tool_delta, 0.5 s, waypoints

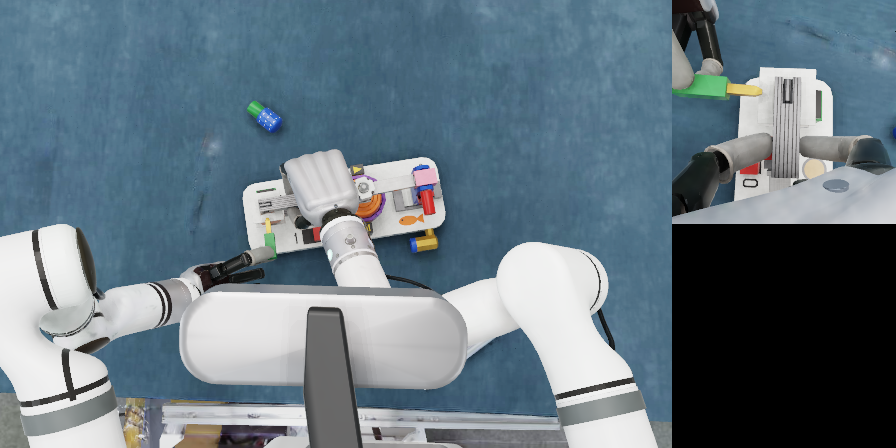R -65 995 185, -50 86 -9, -19 0 98, 17, tips 0 96 120, -16 113 150, -14 79 81, -30 80 71, -46 83 61. L -92 992 112, 79 1 62, -1 100 -1, 13, tips -2 94 118, 21 109 144, 18 80 82, 34 81 71, 54 79 71. Camera 1120, 0 99 15, 100 0 0

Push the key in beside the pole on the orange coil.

R500500500500500500483t500500500i500500500l500500500 L493500504503496501487t500500500i500500500
